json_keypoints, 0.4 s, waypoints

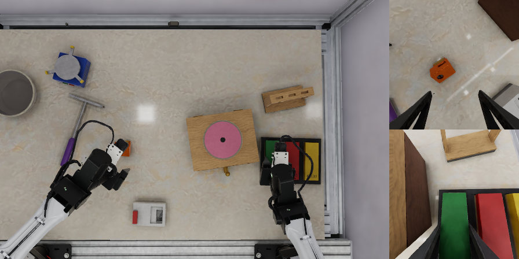R 311 -357 39, 59 -1 -81, -3 -100 -1, 44. L 303 138 86, 26 -33 -91, -60 -79 11, 80. Camera 355 -94 1230, 5 -1 -100, 0 -100 1
{"right": {"points": [240.4, -355.4, 135.8, 312.0, -324.7, 39.2, 310.0, -388.7, 38.6]}, "left": {"points": [271.3, 177.5, 194.9, 273.0, 98.8, 91.5, 333.1, 177.6, 80.7]}}

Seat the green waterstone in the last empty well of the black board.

{"right": {"points": [227.5, -356.2, 117.8, 305.2, -348.6, 26.1, 304.8, -368.6, 26.3]}, "left": {"points": [245.6, 160.4, 180.8, 297.0, 93.6, 82.0, 324.2, 188.9, 81.5]}}
